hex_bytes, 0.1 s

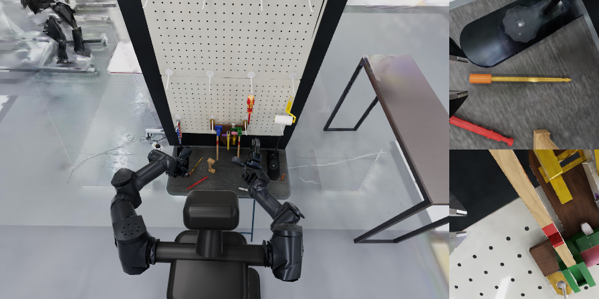R 180 1120 800, 17 -24 96, 46 -84 -29, 18. L -231 1302 690, 15 95 28, 87 1 -48, 32. Camera 1369, 0 83 55, 100 -1 0

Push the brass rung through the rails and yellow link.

800800800800800800D38802805808800800800B25
